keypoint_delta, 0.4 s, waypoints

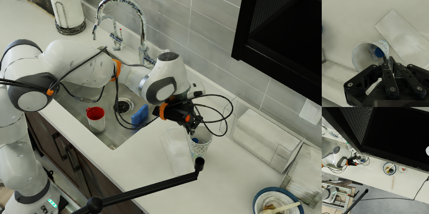R 114 1058 774, 26 95 -18, -80 32 51, 7. Camera 1203, 0 76 65, 100 0 0

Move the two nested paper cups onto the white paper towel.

R419503535507497495501501500
